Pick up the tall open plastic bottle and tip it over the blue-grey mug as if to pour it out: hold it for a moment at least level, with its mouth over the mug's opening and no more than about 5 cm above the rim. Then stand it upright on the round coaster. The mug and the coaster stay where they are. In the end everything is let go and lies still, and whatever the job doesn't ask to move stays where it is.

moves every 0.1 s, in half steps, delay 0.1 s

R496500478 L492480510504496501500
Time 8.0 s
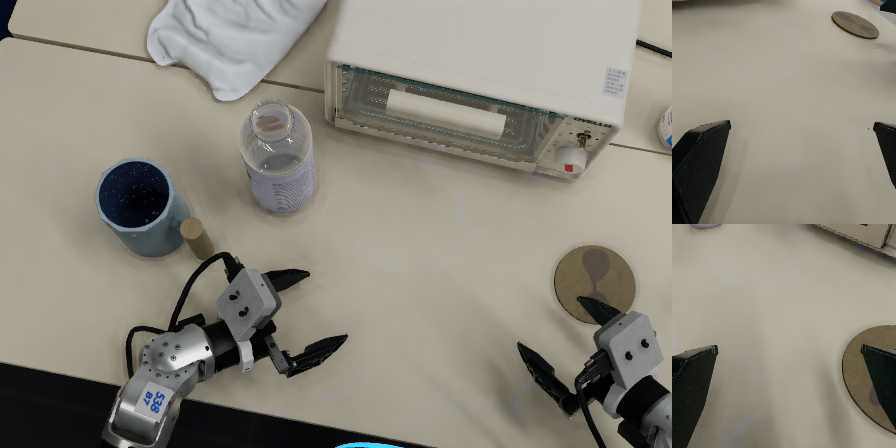C574 R556716289443544570580511559082e573695212 L498719293586532541549475417082e445705232

R490500455 L485462519509492505500
R487496447 L467426534519486507500
R486486454 L455404544524480510500
R492488475 L434400562526474510500
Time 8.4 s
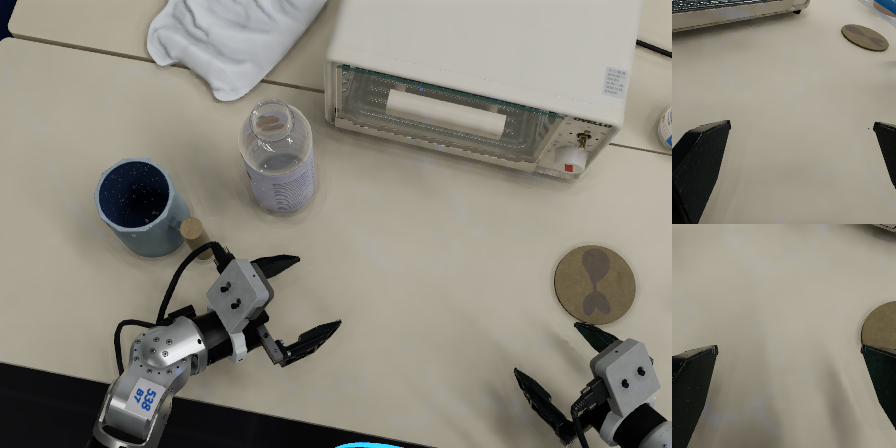C574 R555717281444545569581512558082e572694206 L495711297582531547554482418082e444704235

R494490491 L421408574524468510500
R496492499 L417440583515466507500
R496496499 L419466585509466507500
R496496499 L437490572503474504500
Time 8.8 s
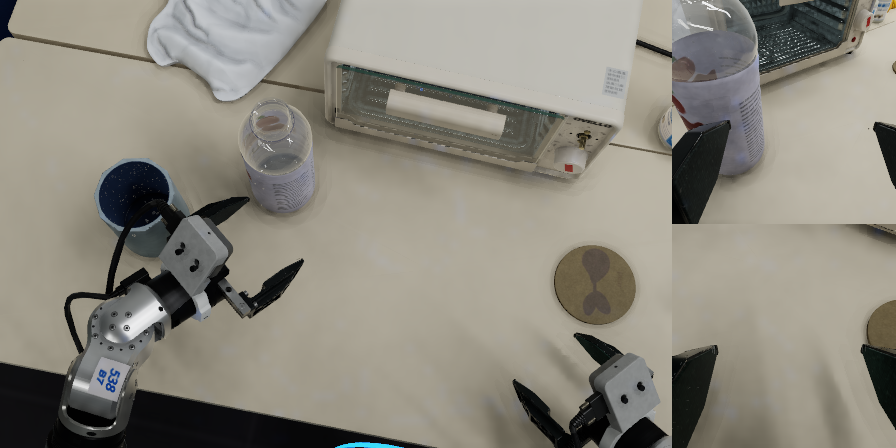C574 R554716279444544570581511558082e571694203 L484697309572528563567496426082e441701242

R498498498 L449500557503478504500
L469500534503488504500
L485502517501494504500
L493498507
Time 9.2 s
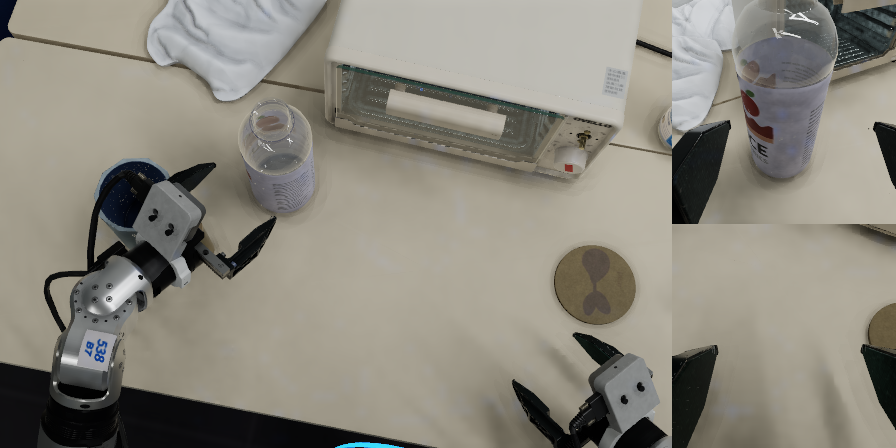C574 R554716279443544570580511558082e571694203 L477697318565528571574497433082e441700245

L495496505
L493496505
L492496503
L494498503
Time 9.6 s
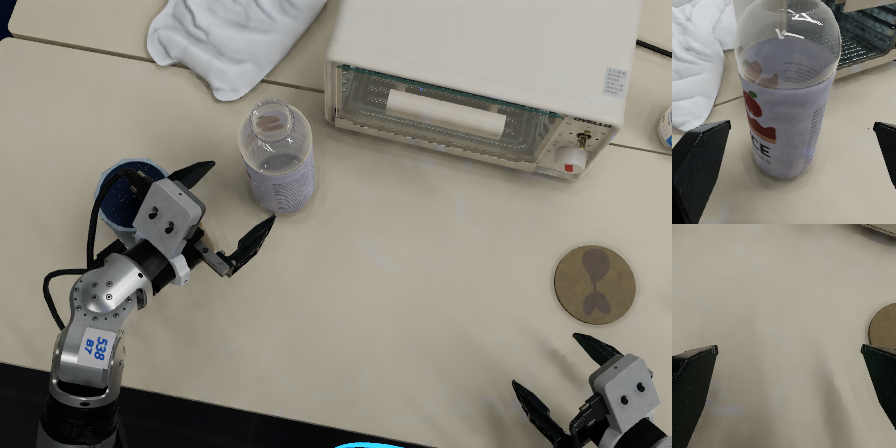C574 R554716279443544570580511558082e571694203 L477697318565529571574497433082e441699246

L496498503
L496498503
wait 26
L509502517
L518504531
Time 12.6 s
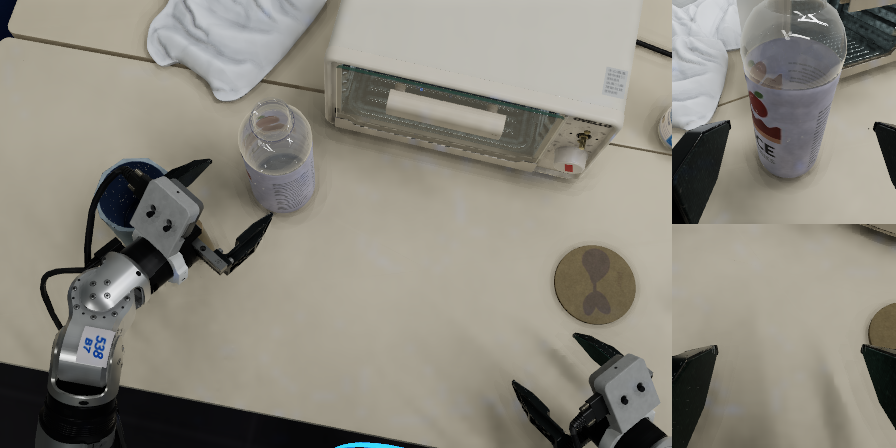C574 R554716279443544570580511558082e571694203 L476697319564529571575498434082e441699247

L535514549
L544522555
L545524549
L539524540
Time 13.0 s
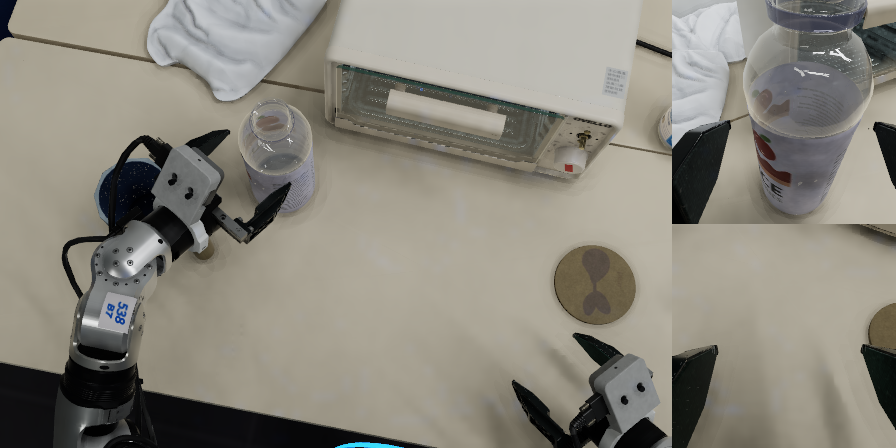C574 R554716279443544570580511558082e571694203 L481697327564528572575499434082e445698254

L531520527
L526514520
L518508509500502500474
L513504504500502500474
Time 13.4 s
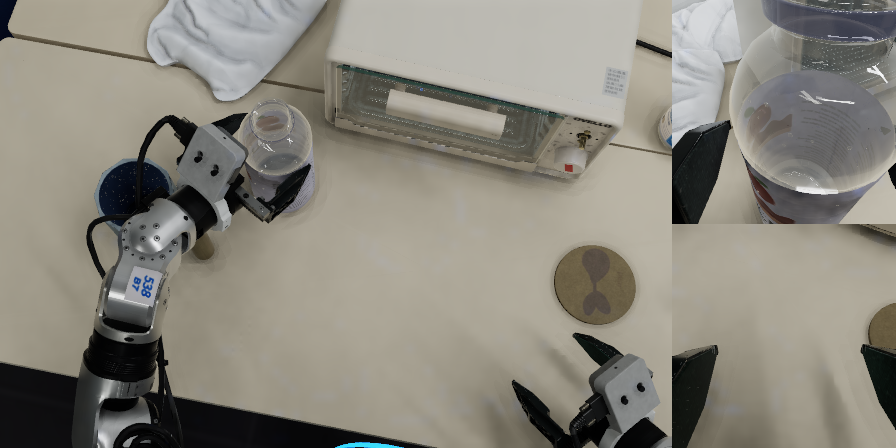C574 R554716279443544570580511558082e571694203 L485700332563529572575498434077e448698258

L508502501500502500485
L510502498500502498485
L510502498500502498485
L510502498
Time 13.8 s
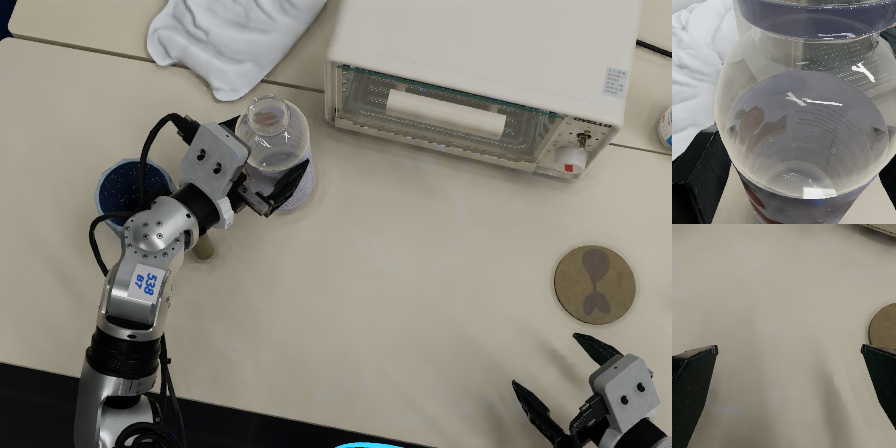C574 R554716279443544570580511558082e571694203 L486700333563529572575498434072e449698259

L508502497
L506502497
L504502497
L504502497
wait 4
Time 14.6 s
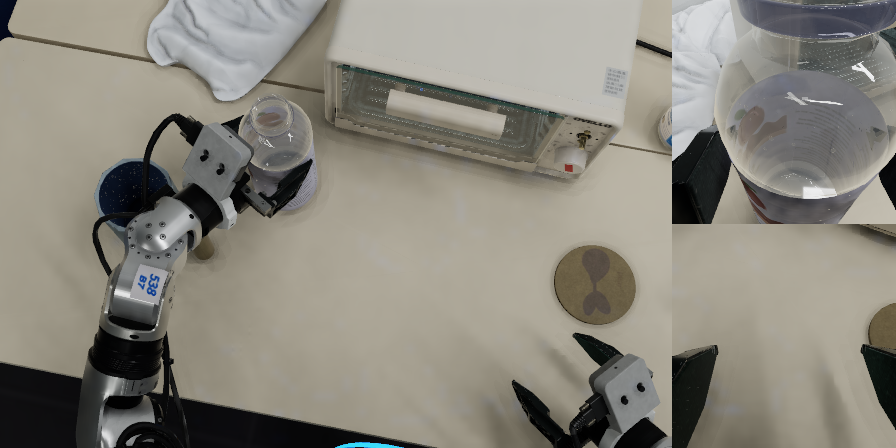C574 R554716279443544570580511558082e571694203 L487700333564528572575498434072e449698259

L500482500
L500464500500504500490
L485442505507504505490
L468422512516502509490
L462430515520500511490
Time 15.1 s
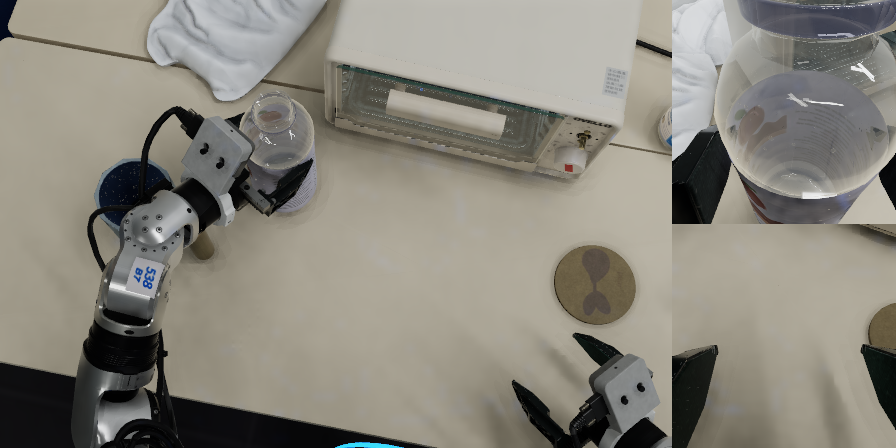C574 R554716279443544570580511558082e571694203 L486696333565531570573500432072e448696261

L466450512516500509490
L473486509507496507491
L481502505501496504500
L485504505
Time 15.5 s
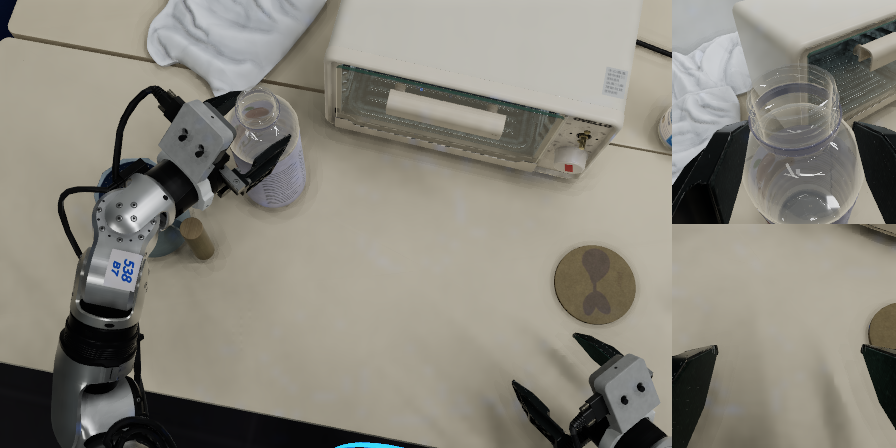C574 R554716279443544570580511558082e571694203 L483687334566526571571509430058e445692262

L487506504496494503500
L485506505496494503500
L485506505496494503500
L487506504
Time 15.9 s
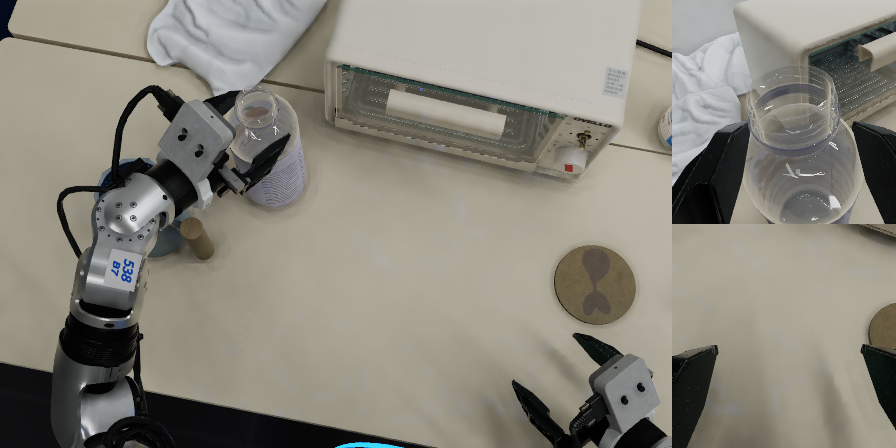C574 R554716279443544570580511558082e571694203 L483687334566527571571509430058e445692263

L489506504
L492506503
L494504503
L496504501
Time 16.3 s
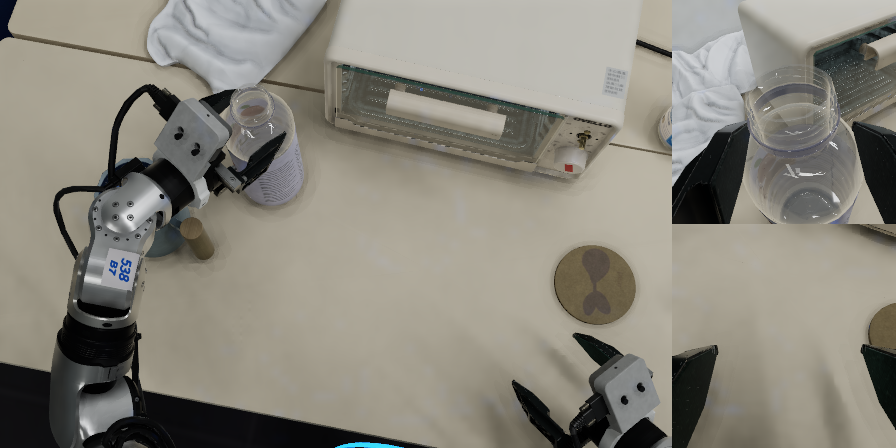C574 R554716279443544570580511558082e571694203 L482687334565527571572509431058e445691262

L496504501
hold
hold
L500502500500500500525
L500502500500500500524
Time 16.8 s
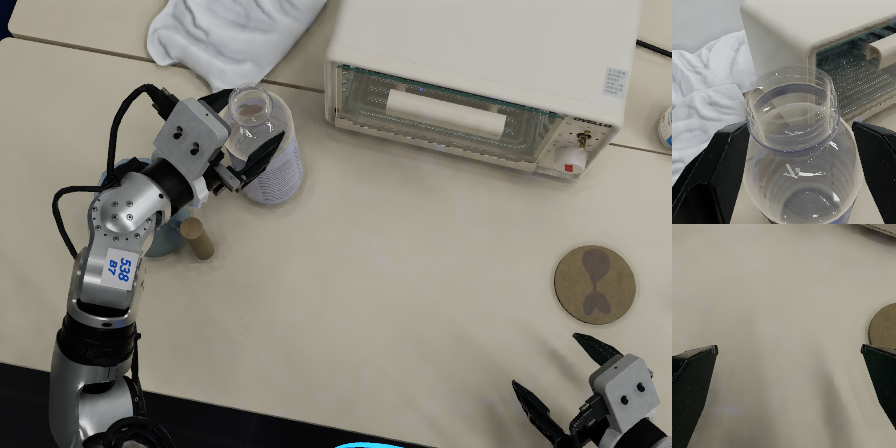C574 R554716279443544570580511558082e571694203 L481688335563528572573509432062e445691262

L508492499504504497515
L512478500508506497500
L510480498508504497500
L508488499
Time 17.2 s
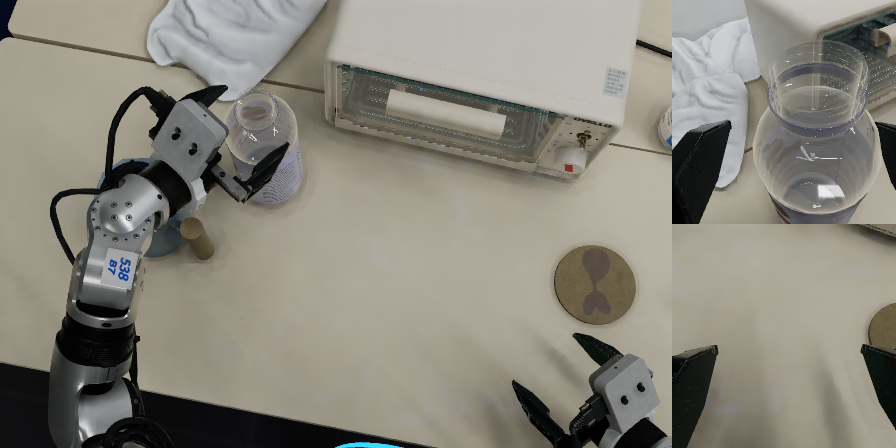C574 R554716279443544570580511558082e571694203 L480689335563530572573509433081e445692262

L504492499
L502496500
hold
hold
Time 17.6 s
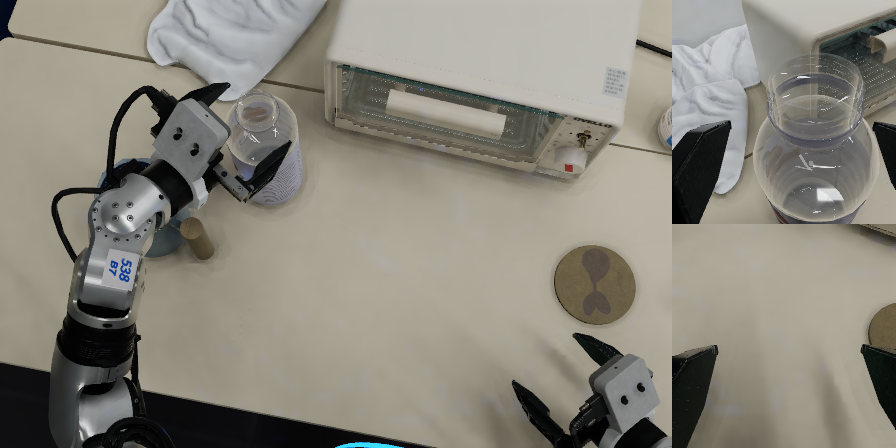C574 R554716279443544570580511558082e571694203 L481688335563528572573510432081e445692262

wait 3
L506518501493500495500
L513536502486500488500
L513556504484500489500
L511566502486500490500
L506556501493500495500
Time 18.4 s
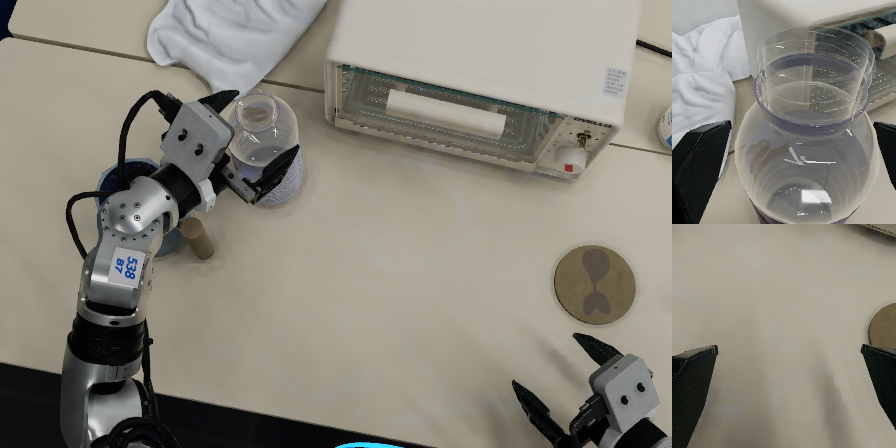C574 R554716279443544570580511558082e571694203 L483693335565528570573500432081e447694262

L502544502
L500526502498500502474
L502514500499502504474
L502508500499502504485
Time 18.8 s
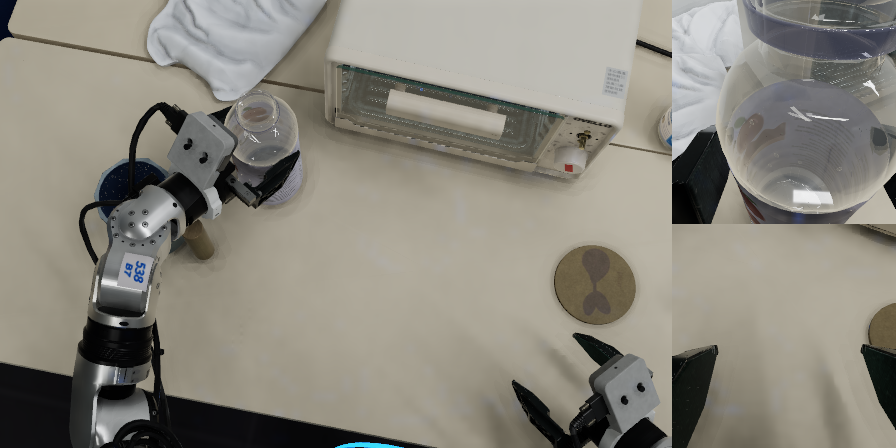C574 R554716279443544570580511558082e571694203 L483699335566528570574497432072e448697260

L502508500499500504485
L500508500498500502485
L500508498
L500508498
L500508498
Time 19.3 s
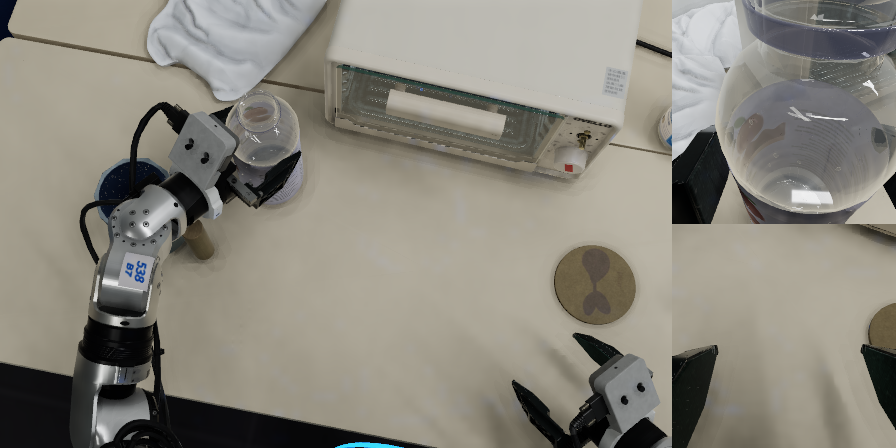C574 R554716279443544570580511558082e571694203 L484699335566527570573498432072e448697260

L500508498
L500508498
L498508498
L498506500
L498506500
L498506498
L498506500
L498506500
L498506500
L498504500
L498504500
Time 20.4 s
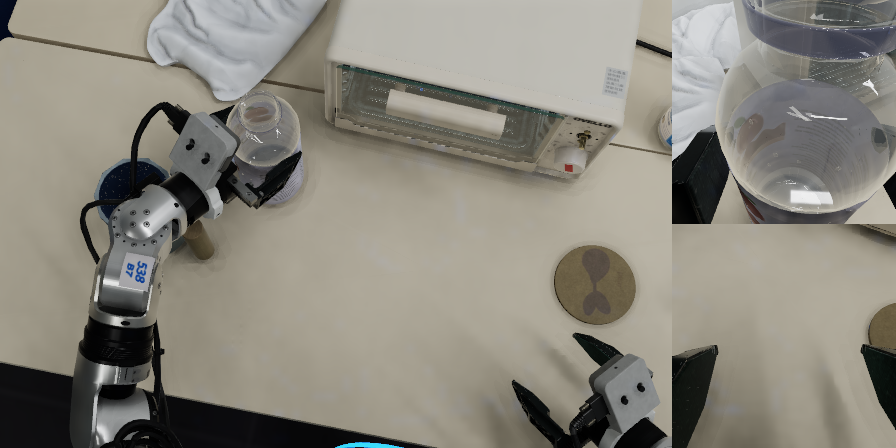C574 R554716279443544570580511558082e571694203 L484699335566527570573498432072e448696260

L498504500
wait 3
L498484500500502502490
L498466498
L488446500505504507490
L481422505515506507490
L479420510522506508490
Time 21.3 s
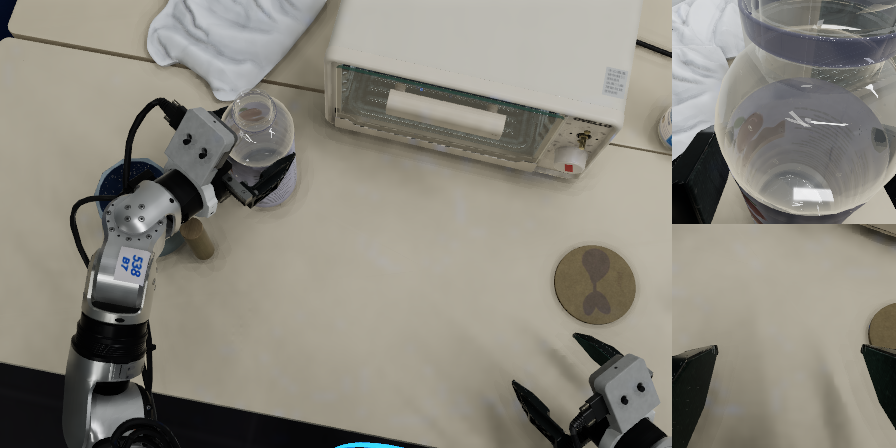C574 R554716279443544570580511558082e571694203 L481698335564534569573500432072e446694261

L483428509523506506490
L491450508519504503490
L499456506518504499490
L505460505516502497490
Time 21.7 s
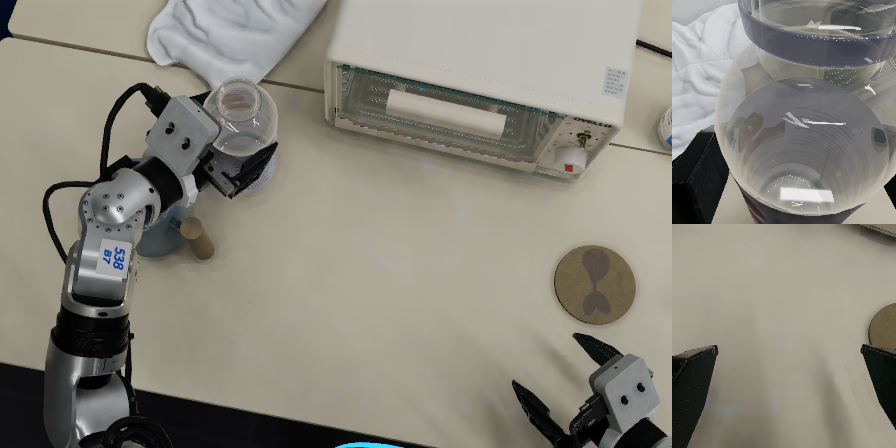C574 R554716279443544570580511558082e571694203 L478693335564534569572506430072e444690263

L505462503513502496490
L505464503513502496490
L505464503513504496490
L505466503511502496490
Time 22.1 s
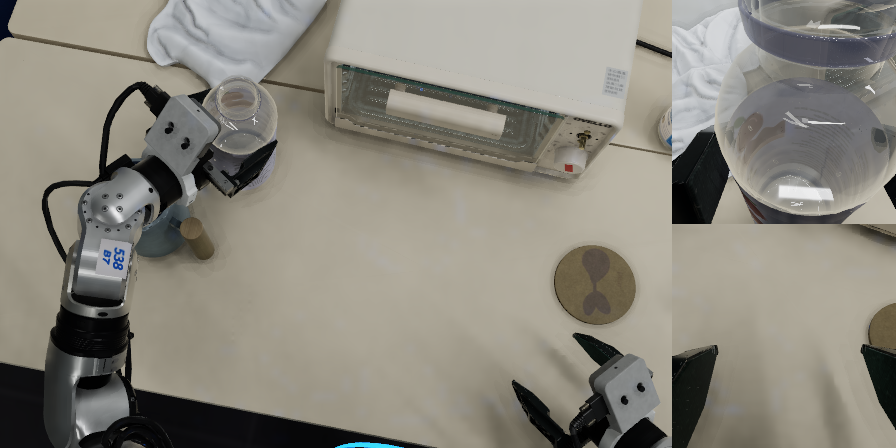C574 R554716279443544570580511558082e571694203 L478692336564532570572508431072e444690263

L502478502508502499490
L500488500
L500496500
hold
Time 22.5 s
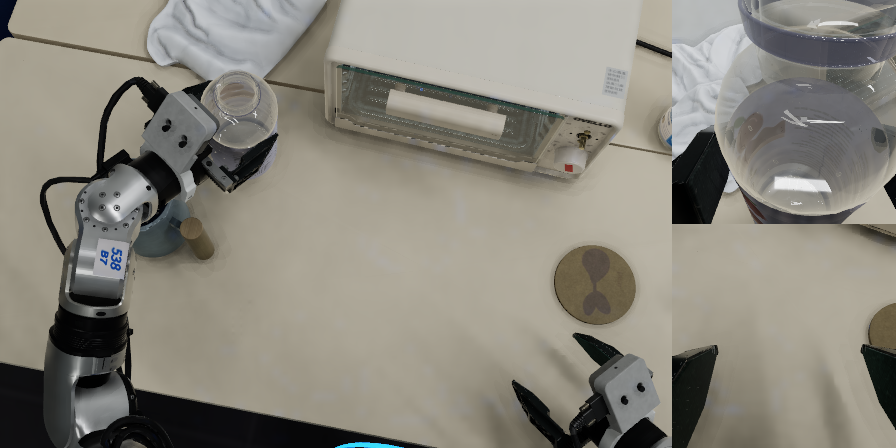C574 R554716279443544570580511558082e571694203 L479688336565529570571510430072e444690263

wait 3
L490496504505500505490
L479492508510500512490
L458490513521498527490
L446490515527498538490
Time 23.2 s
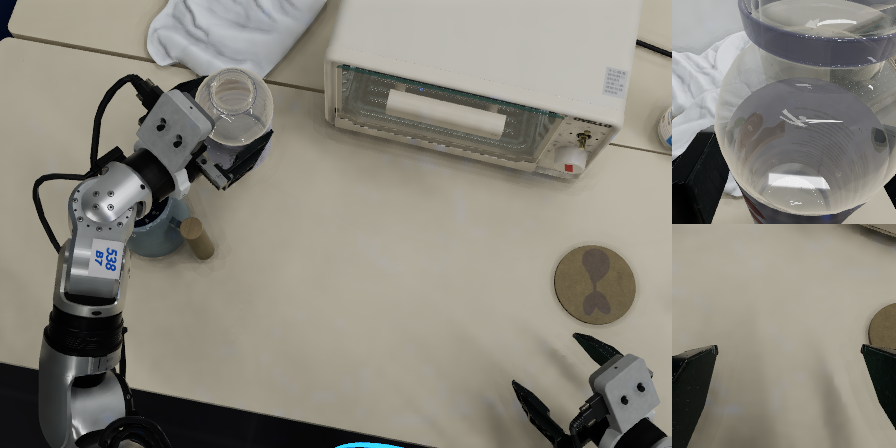C574 R554716279443544570580511558082e571694203 L477686337564528571570516430072e443689263

L440490514530498546490
L438494515529498548490
L437498509529498552490
L436500505528498554490
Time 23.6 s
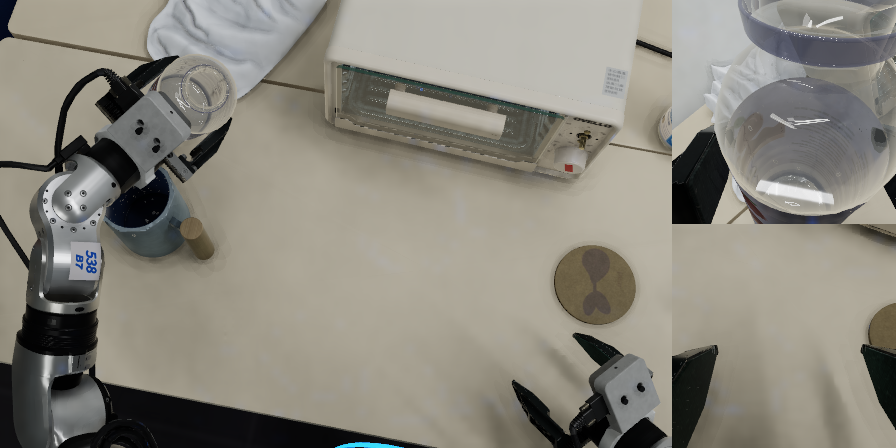C574 R554716279443544570580511558082e571694203 L467683339557529577563545437072e439685261

L437504499526498554490
L436504495526498554490
L436506491524496555490
L434500491524496555490
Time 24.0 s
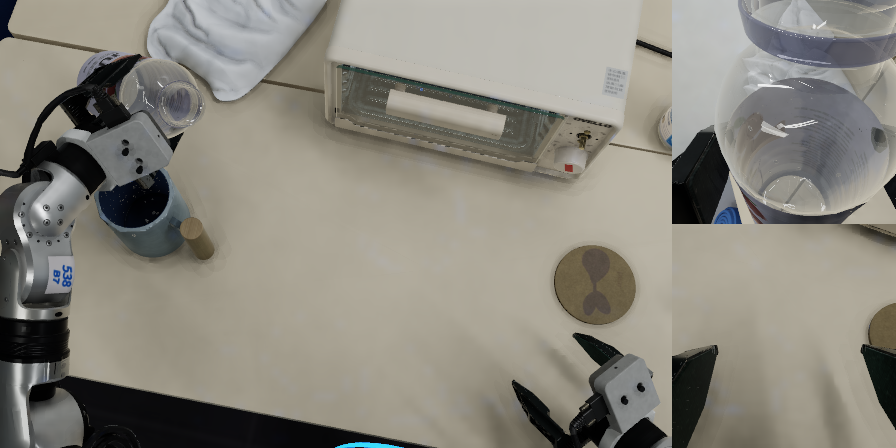C574 R554716279443544570580511558082e571694203 L456684339547534582543572446072e435682257

L434498491524496557490
L434502491524496557490
L436506491522496557490
L437508490522496555490
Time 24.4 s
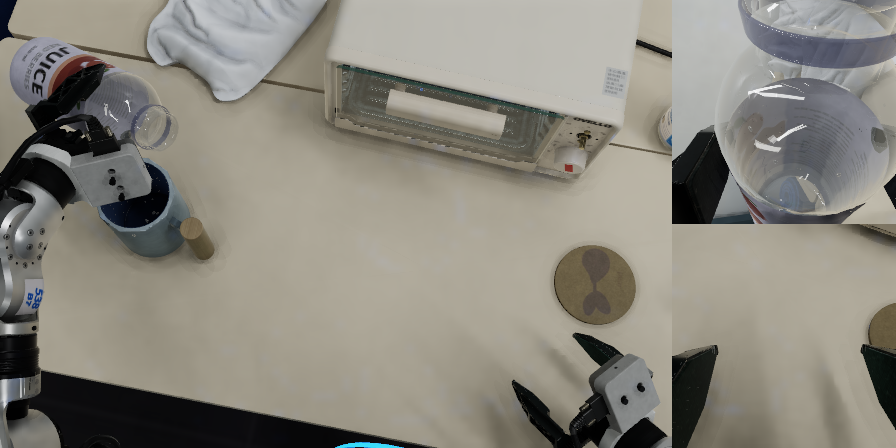C574 R554716279443544570580511558082e571694203 L446685337535536587516589457072e432679253

L437512490522498557490
L437520490520498557490
L444522491517498552490
L450524492514498546490
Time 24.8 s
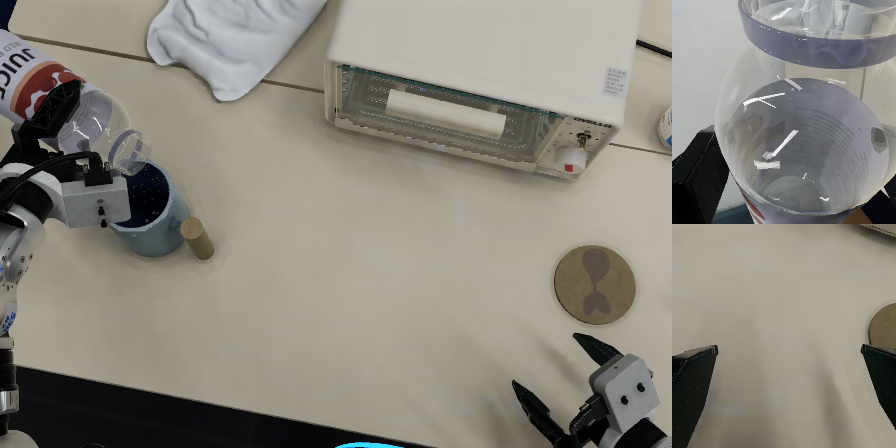C574 R554716279443544570580511558082e571694203 L437688335524535590485593468072e429677249

L458518493512498534490
L462516494509496527490
L473508497505496515490
L480500499503496508490
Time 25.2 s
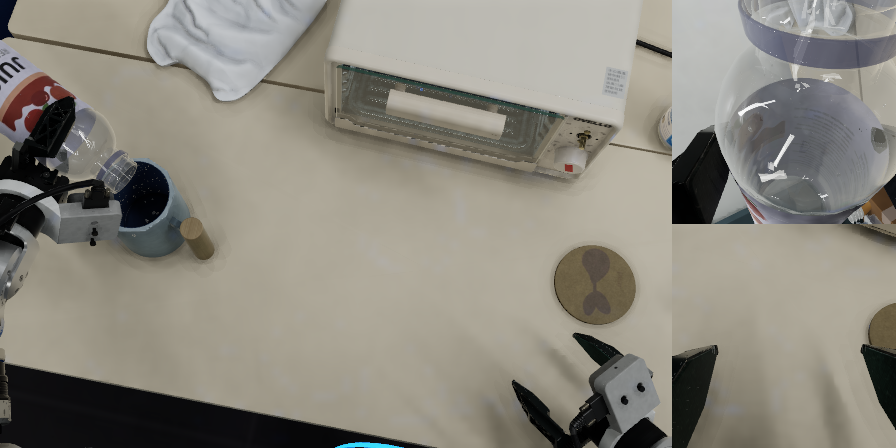C574 R554716279443544570580511558082e571694203 L433692333519534592466590473072e429676247

L482498501503494504490
L484500501
L484498501
L488500500
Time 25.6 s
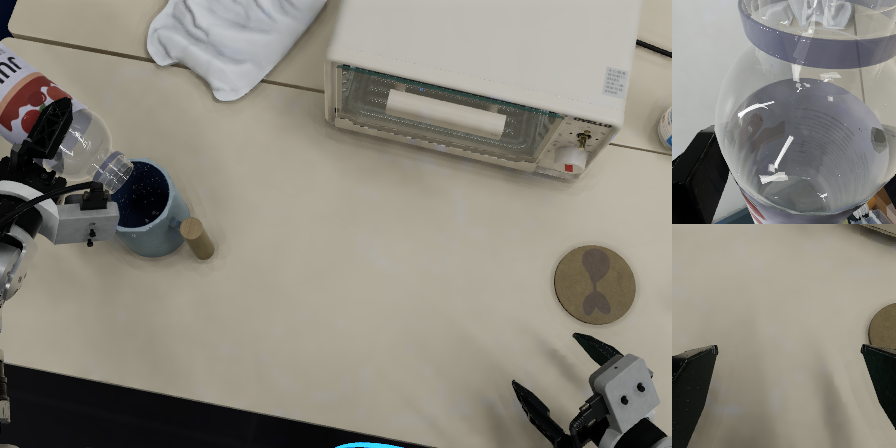C574 R554716279443544570580511558082e571694203 L432692333518534592464590474072e429676247

L490500500
L492498499
L494498499
hold
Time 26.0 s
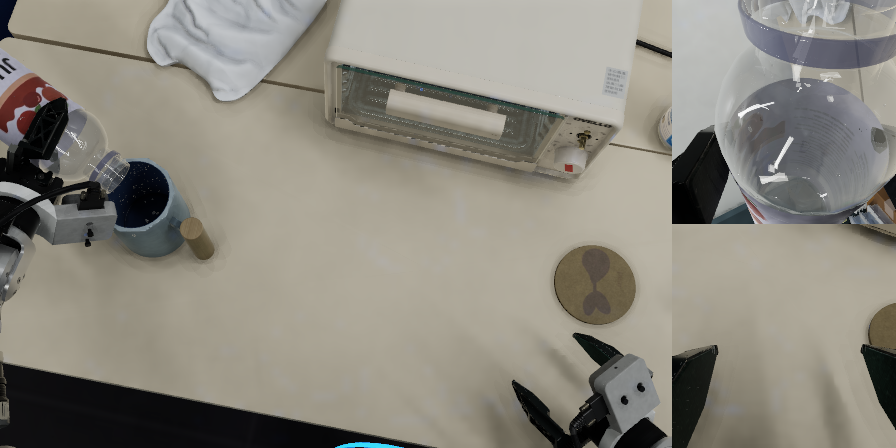C574 R554716279443544570580511558082e571694203 L431692333516534593465590474072e428676246

hold
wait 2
L509496503495502493490
L519490505491502483490
L536482506484502468490
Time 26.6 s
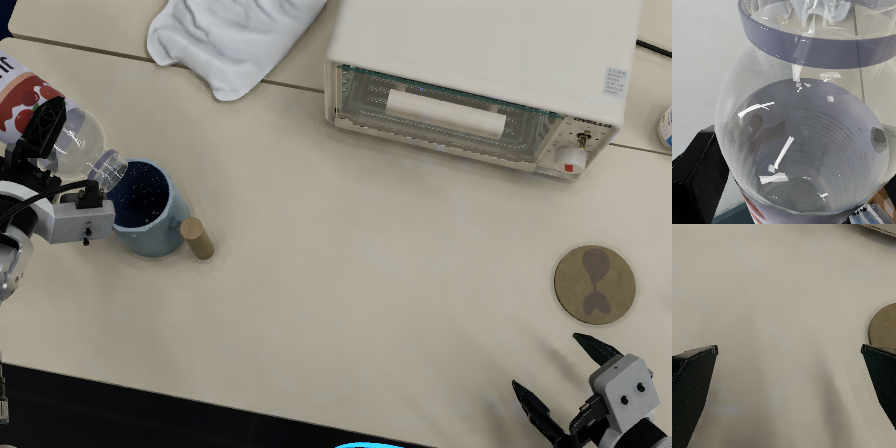C574 R554716279443544570580511558082e571694203 L431691334516534593466590473072e429676247

L548484506477504459490
L558482504473506452490
L561484502471508448490
L561490500467508447490
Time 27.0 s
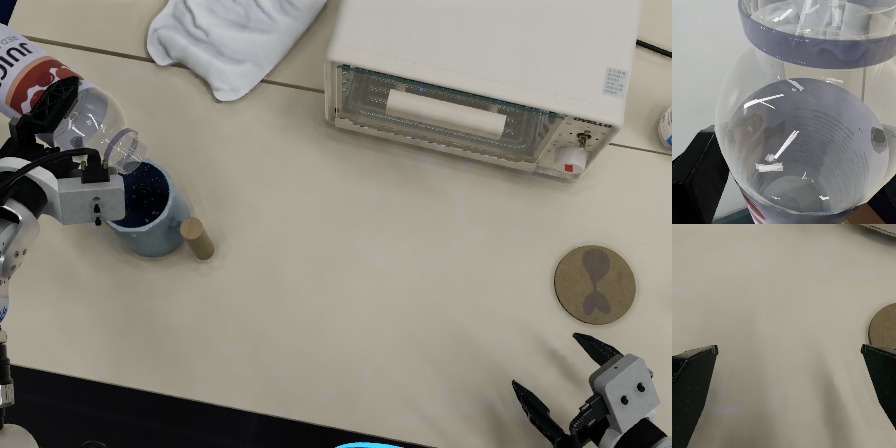C574 R554716279443544570580511558082e571694203 L438685335526539588486592464072e430675251

L567492499466510445490
L568496496464510445490
L572500494465512447490
L578498493463514448490
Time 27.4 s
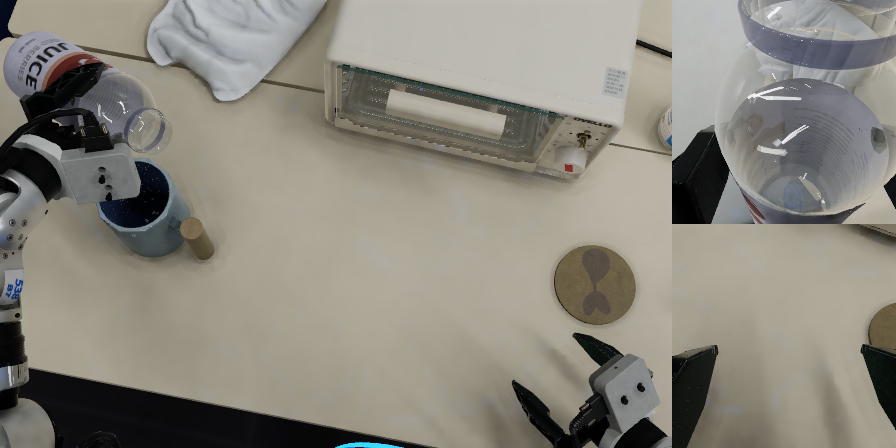C574 R554716279443544570580511558082e571694203 L448682336542543580513584448072e432676255

L582498492463516450490
L585500489461518452490
L589504487461518452490
L592506482460520454490
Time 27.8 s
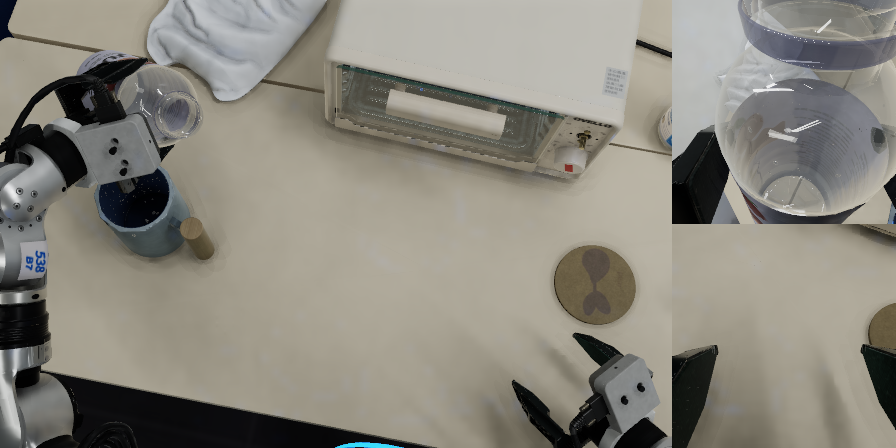C574 R554716279443544570580511558082e571694203 L460680335560543568531565431072e435677261

L598508477458520456490
L605512472459522460490
L610514467459522462490
L622516465460524466490
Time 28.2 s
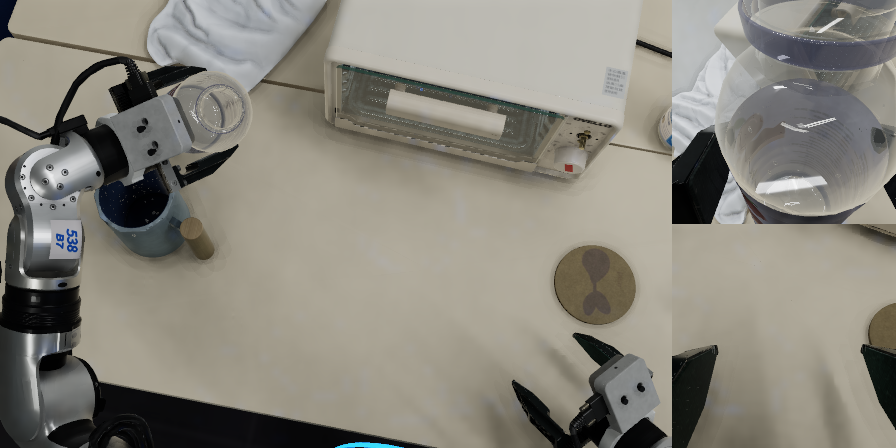C574 R554716279443544570580511558082e571694203 L475681332576539552538538416072e439679265

L632514463462524468490
L643514459467526473490
L649514456470526479490
L653512455477524486490
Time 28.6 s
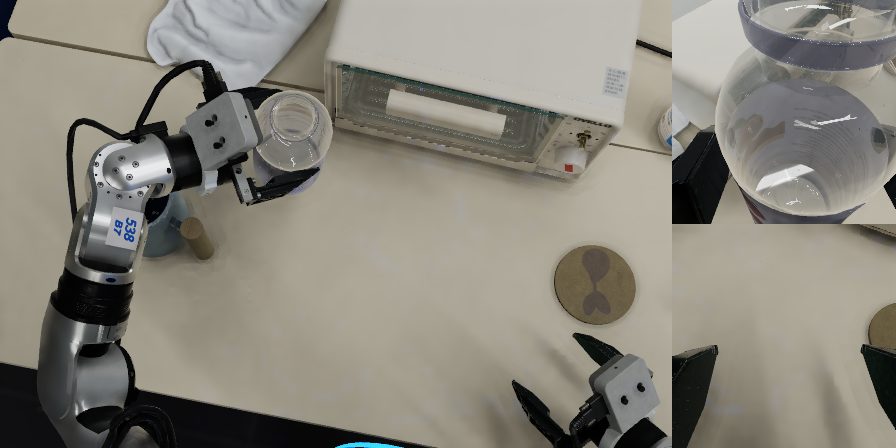C574 R554716279443544570580511558082e571694203 L495683327587533536534512407072e446683269

L657512455482524489490
L656510453486522492490
L658508452491520495490
L656508449495518497490
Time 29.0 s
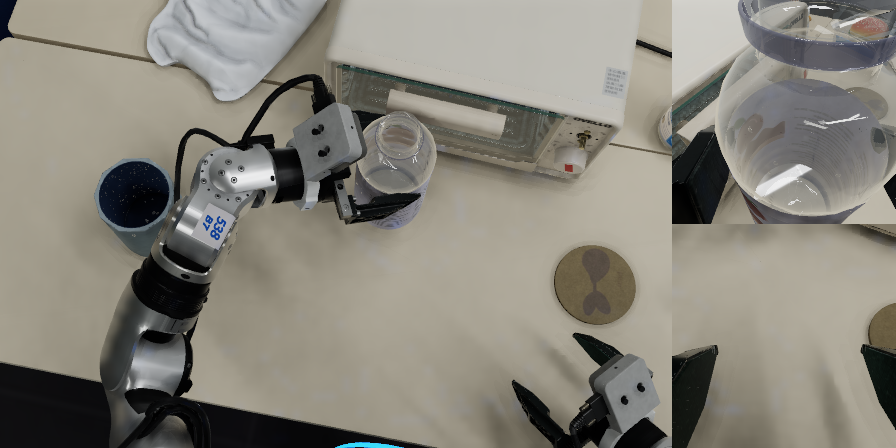C574 R554716279443544570580511558082e571694203 L520685321593530523525499403072e459687274

L655508447498516500490
L651510448500512502490
L649510446503512504490
L648512442505510503490
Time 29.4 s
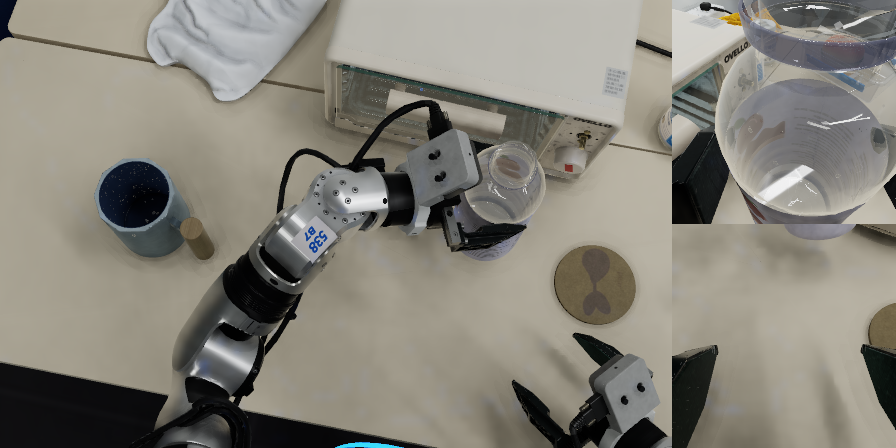C574 R554716279443544570580511558082e571694203 L545687314594529517519494402072e474688276

L646512438507508503490
L630520441507506503490
L615524440509506503490
L580530456511506502490
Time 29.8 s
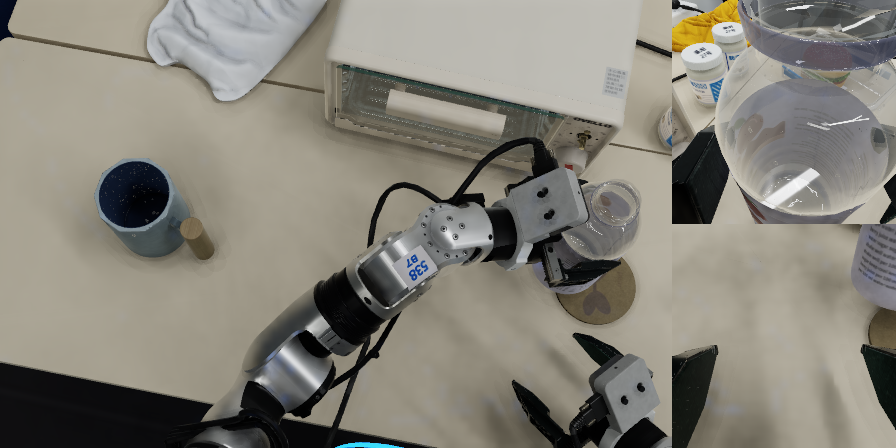C574 R554716279443544570580511558082e571694203 L567691307594531516519494402072e490687273

L551532467511506502490
L532522472510508500490
L524518474508510501490
L523506470508512501490
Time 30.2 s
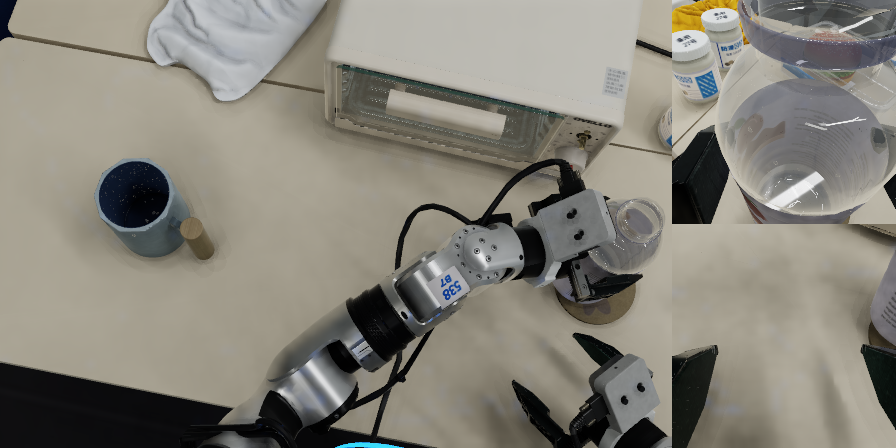C574 R554716279443544570580511558082e571694203 L572698306593532520522496403072e494687271

L519504470504512501490
L517504469505510503490
L517504469503510504490
L517504469503510504490
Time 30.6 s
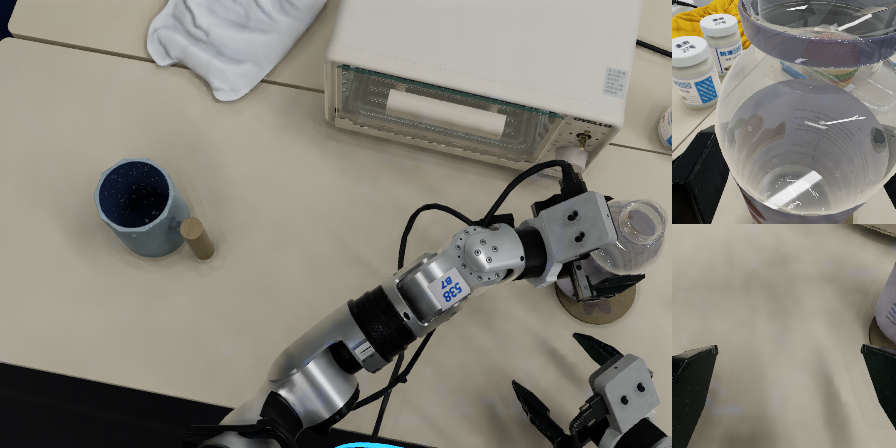C574 R554716279443544570580511558082e571694203 L573698306593530519521497402072e495687270

L517504469503510504490
L514504473503508504490
L511502480500508502490
L509502482500506502490
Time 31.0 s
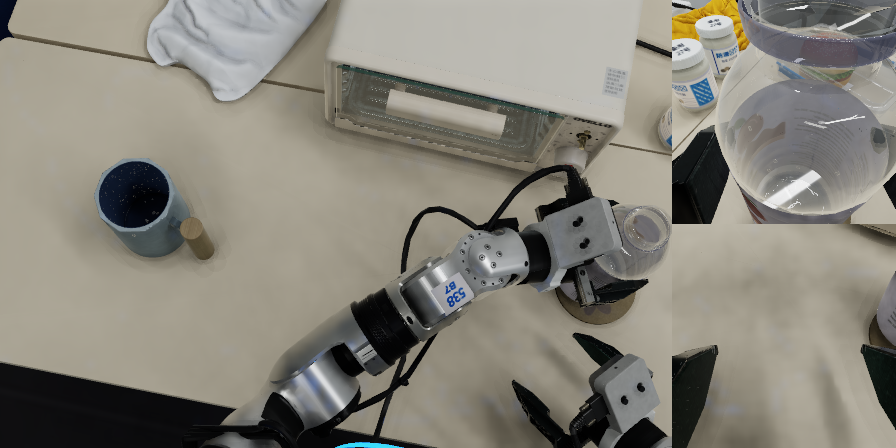C574 R554716279443544570580511558082e571694203 L574698304593530519520499402072e495687270

L506502487
L503502493
L501502496
hold
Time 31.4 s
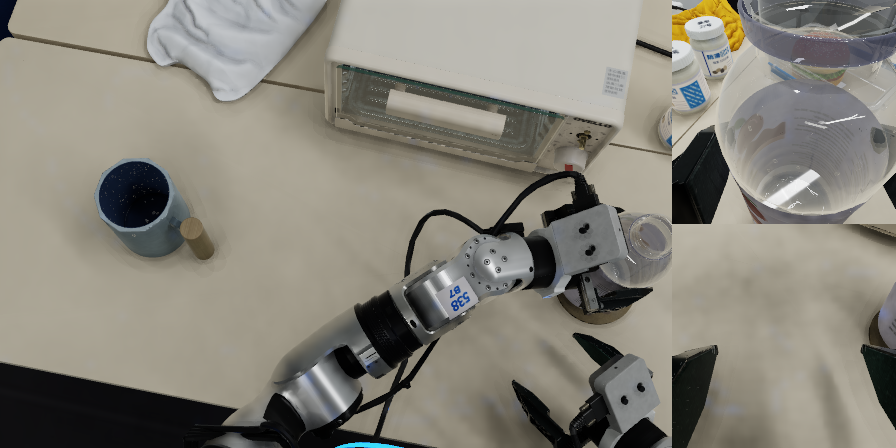C574 R554716279443544570580511558082e571694203 L575698303594531517518499402072e495687270

hold
L500502500498500500514
L500502500498500500511
L500500500500500500509
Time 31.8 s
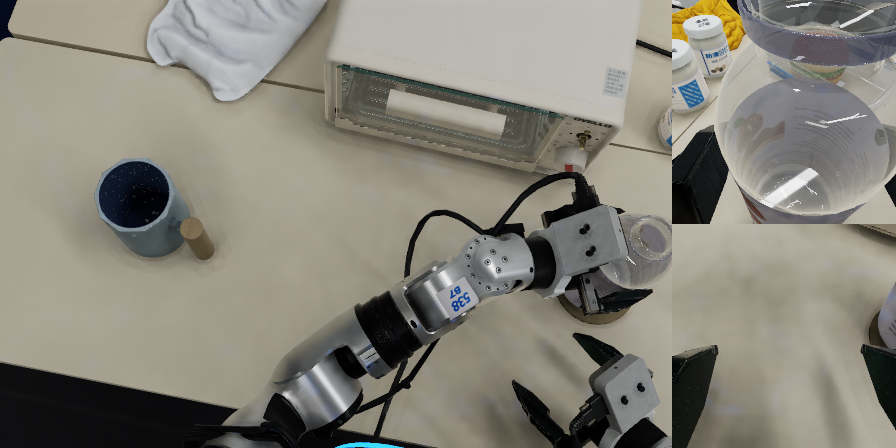C574 R554716279443544570580511558082e571694203 L575699302593533516517498401077e495687270

L501484508505498495500
L501484508505498495500
L501486506
L478482500
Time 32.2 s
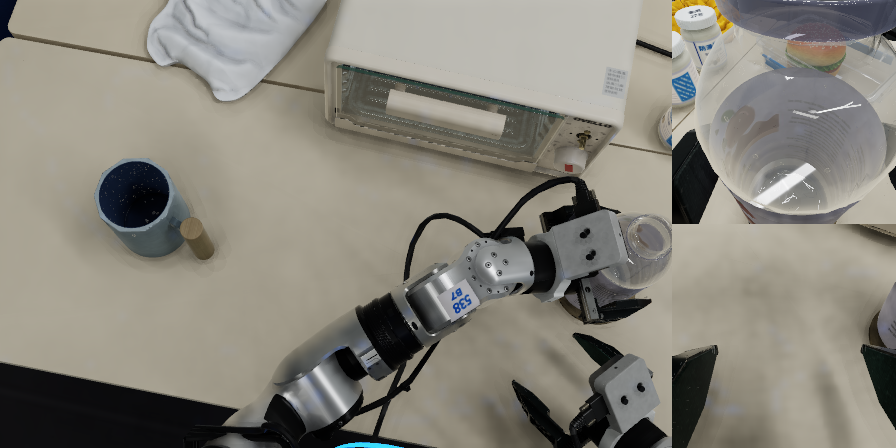C574 R554716279443544570580511558082e571694203 L575700302593533515517498401081e495688270

L455478496
L429470486
L413468480
L425468478
